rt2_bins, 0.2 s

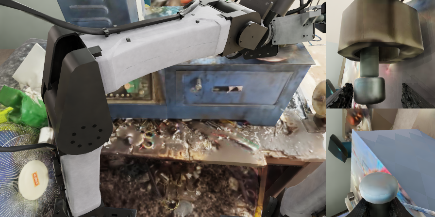R 430 -326 295, 79 25 -56, -53 -19 -83, 19. L 381 -194 288, 79 -42 -46, -56 -16 -82, 52. Camera -97 -4 564, 64 9 -76, 8 -100 -5

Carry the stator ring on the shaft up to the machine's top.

0 126 126 128 128 128 128 255 114 140 133 128 129 126 113
